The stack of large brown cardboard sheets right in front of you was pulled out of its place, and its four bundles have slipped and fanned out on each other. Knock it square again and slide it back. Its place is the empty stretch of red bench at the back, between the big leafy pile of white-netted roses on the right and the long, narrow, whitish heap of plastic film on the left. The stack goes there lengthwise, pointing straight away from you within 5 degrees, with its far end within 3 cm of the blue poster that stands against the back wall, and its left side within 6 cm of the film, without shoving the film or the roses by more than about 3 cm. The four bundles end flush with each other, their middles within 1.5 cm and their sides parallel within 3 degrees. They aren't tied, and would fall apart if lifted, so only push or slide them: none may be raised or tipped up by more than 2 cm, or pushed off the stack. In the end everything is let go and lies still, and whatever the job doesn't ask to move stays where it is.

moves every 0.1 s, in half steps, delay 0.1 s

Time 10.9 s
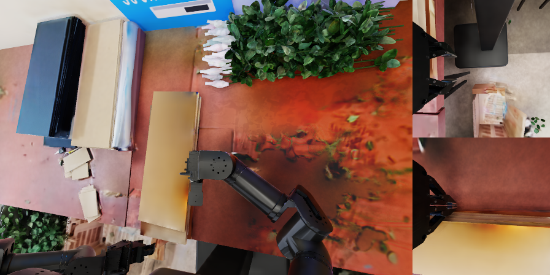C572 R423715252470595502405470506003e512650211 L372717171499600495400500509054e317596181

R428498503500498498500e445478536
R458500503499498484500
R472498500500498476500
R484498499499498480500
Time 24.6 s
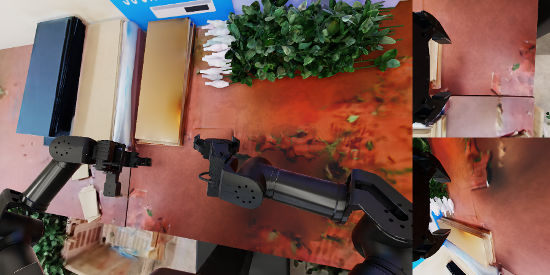C572 R454685278475582552406466508108e548626219 L372700255499600492400499506107e329616207

hold
hold
hold
hold
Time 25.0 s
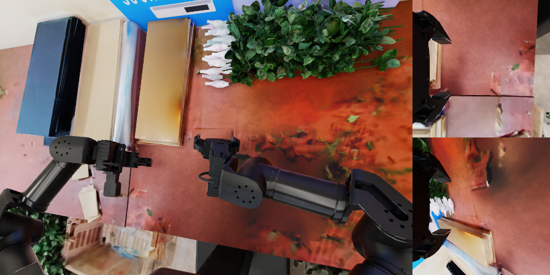C572 R454685278475582552406466508108e548626219 L372700255499600492400499506107e329617207

hold
hold
hold
hold
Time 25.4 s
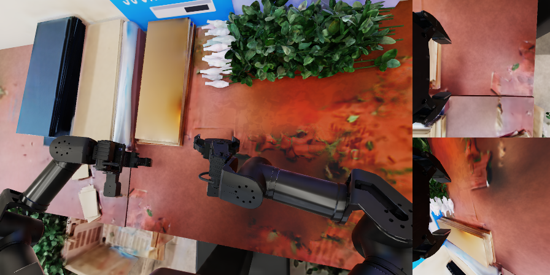C572 R454685278475582552406466508108e548626219 L372700255499600492400499506107e329617207

done
